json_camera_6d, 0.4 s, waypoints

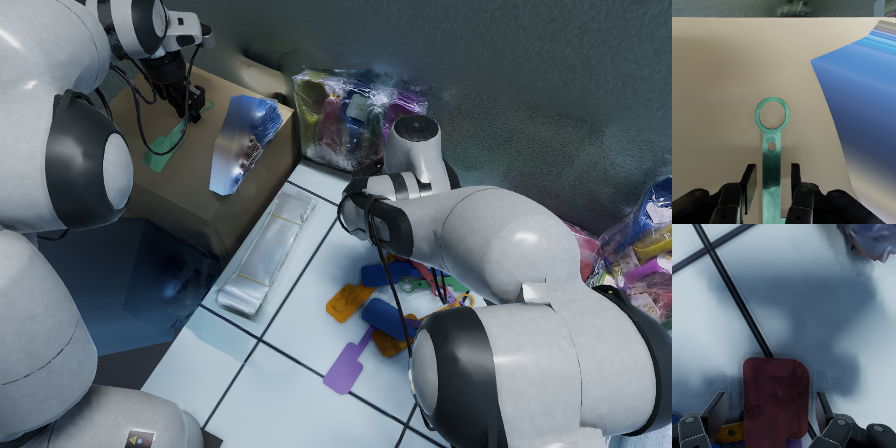R 126 25 1049, 1 49 87, 84 -47 26, 76. L -307 -228 1010, 9 51 85, 86 40 -33, 33. Camera 954, 0 -47 -88
{"right": {"position": [0.126, 0.025, 1.049], "rotation": [-0.539, -0.732, 0.417, 0.842, -0.472, 0.260], "gripper": 0.076}, "left": {"position": [-0.307, -0.228, 1.010], "rotation": [0.505, -0.761, 0.407, 0.859, 0.395, -0.327], "gripper": 0.033}}

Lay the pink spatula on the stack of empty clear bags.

{"right": {"position": [0.124, 0.024, 1.069], "rotation": [-0.538, -0.743, 0.397, 0.843, -0.476, 0.251], "gripper": 0.075}, "left": {"position": [-0.307, -0.228, 1.010], "rotation": [0.504, -0.761, 0.408, 0.860, 0.395, -0.323], "gripper": 0.033}}
